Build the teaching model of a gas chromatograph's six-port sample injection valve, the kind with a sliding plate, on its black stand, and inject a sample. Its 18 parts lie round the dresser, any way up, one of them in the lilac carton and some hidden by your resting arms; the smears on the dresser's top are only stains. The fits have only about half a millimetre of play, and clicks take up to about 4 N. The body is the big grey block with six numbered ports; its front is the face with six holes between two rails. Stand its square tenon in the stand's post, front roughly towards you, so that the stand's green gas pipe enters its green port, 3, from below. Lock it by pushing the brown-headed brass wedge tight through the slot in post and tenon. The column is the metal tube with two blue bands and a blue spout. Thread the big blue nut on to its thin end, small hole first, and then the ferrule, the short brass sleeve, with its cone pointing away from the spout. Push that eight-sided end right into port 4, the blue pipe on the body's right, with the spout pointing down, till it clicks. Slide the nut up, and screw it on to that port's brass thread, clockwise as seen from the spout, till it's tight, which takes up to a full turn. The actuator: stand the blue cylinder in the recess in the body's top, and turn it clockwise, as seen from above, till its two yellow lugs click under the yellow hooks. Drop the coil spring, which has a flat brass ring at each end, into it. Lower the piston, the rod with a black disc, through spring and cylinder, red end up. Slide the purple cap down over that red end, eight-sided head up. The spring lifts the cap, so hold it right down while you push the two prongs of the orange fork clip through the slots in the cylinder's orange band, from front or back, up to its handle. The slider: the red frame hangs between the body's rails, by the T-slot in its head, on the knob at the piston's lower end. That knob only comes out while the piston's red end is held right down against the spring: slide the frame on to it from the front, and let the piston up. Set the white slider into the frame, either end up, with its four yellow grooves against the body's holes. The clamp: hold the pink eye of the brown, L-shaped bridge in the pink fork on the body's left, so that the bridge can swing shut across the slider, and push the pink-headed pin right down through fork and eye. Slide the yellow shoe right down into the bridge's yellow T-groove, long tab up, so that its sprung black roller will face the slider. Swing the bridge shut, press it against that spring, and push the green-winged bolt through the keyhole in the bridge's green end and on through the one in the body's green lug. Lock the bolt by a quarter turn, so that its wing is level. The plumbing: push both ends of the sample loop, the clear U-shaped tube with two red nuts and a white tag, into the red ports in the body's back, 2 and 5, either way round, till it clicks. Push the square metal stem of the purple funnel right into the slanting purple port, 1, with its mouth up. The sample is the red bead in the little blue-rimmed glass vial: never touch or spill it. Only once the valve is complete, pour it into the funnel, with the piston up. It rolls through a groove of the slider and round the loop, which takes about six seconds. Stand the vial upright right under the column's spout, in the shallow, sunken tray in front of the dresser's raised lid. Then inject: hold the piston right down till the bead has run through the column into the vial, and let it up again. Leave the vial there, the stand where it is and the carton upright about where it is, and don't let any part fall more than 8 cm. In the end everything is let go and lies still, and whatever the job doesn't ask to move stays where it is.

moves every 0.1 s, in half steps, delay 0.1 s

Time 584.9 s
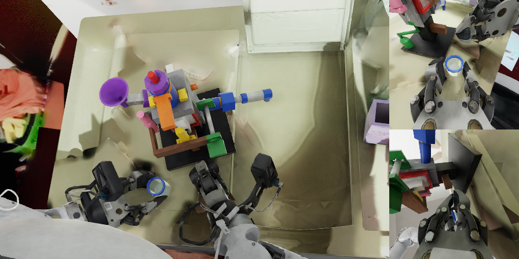C566 R455699307459533585514595470000e546644223 L435703295581538545548501412039e340613281

L500514497
L500514497
L500508497
hold
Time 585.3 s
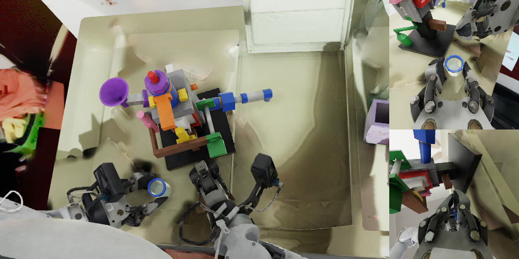C566 R455699307459533585514595470000e546644223 L434705295581538545548500412039e341615281

hold
hold
L500500500498500499514
L500500500498500499513
L500500500500500500511
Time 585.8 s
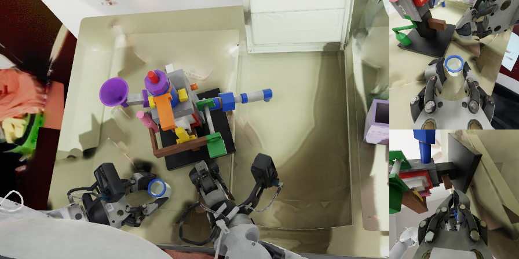C566 R455699307459533585514595470000e546644223 L435705295581538544548499412044e341615281

hold
hold
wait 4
L487496493
L479490488
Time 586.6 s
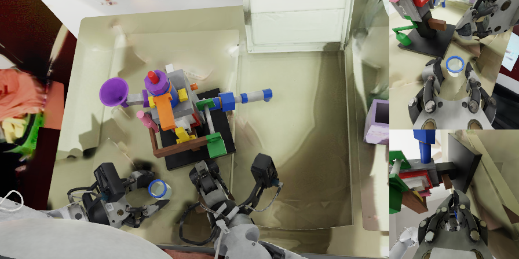C566 R455699307459533585514595470000e546644223 L434705295581538544548499412050e340615281

L477490488
L481490492
L486492492
L487492493
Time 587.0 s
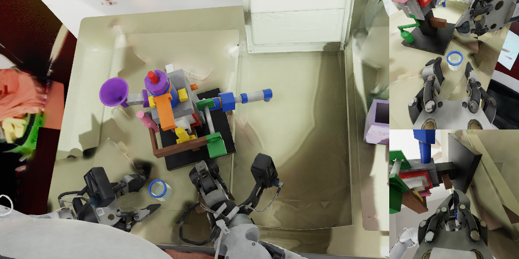C566 R455699307459533585514595470000e546644223 L430703293581538544548499412050e338613279

L487492493
L487494493
L489494495
L494496498
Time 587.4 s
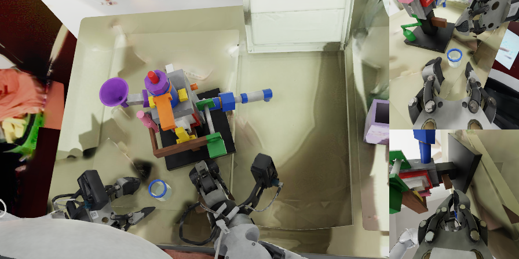C566 R455699307459533585514595470000e546644223 L428702291581538544548499412050e336611278

hold
hold
hold
R502494487502490487540 L476490502498500499500
R506488472508478476540 L449482505497500498500
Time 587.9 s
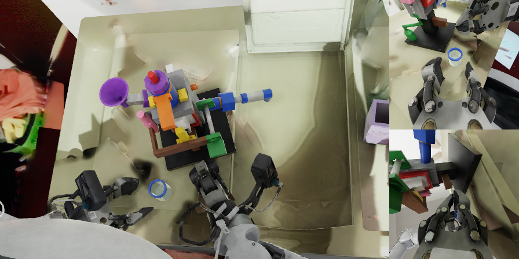C566 R455699307459533585516594471005e547644223 L427702291581538544548499412050e335610278

R507482466510474475540 L436482510496500499500
R510486465510476473520 L436482510
R510486465510476473507 L437480512497500500500
R509486464509474474500 L436482510494500501500
